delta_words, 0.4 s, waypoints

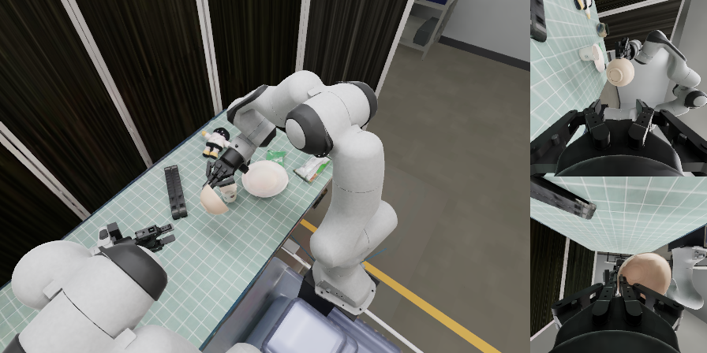R -202 842 584, -62 26 -74, 78 9 -62, 4. L -296 832 403, 85 16 50, 19 -98 -1, 70. Camera 1049, 0 80 60, 100 0 0

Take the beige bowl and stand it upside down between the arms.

R left 18 up 5 near 21 tipnear 4 tipleft 6 close 4 L right 2 down 3 away 15 ccw 4 tipright 6 open 1
